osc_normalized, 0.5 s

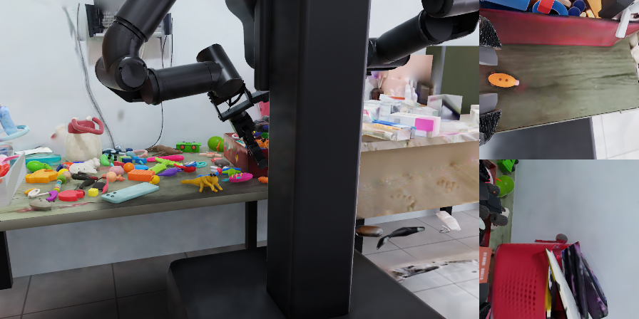R 265 -231 287, 95 13 -28, 13 -99 -1, 82. L 120 -8 68, 9 -45 -89, -99 7 -14, 31. Camera -1040 453 405, 91 -31 -26, -32 -95 0

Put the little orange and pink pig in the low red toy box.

[0.000, 0.000, 0.000, 0.000, 0.000, 0.000, -1.00, 0.011, -0.039, -0.162, 0.000, 0.000, 0.000, 0.26]
